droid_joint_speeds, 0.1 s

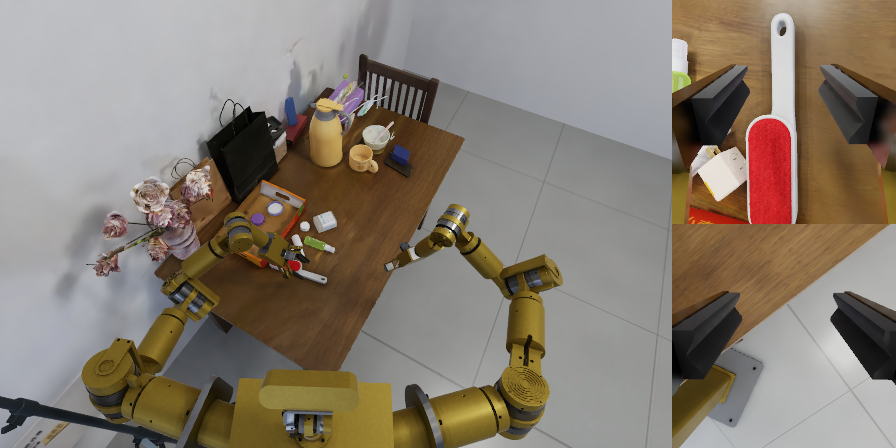R joints -19 53 46 -94 65 109 34, 496 -245 135, 25 18 -95, 42 -91 -6, 64. L joints 19 81 -42 -72 -65 93 45, 495 90 88, 5 -46 -89, -94 29 -20, 51. Camera -124 -40 1334, 55 1 -83, 3 -100 1

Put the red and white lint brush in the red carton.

[0.00, 0.00, 0.00, 0.00, 0.00, 0.00, 0.00, 0.29, 0.06, -0.01, 0.04, 0.04, 0.02, -0.10, 0.05, 0.43]
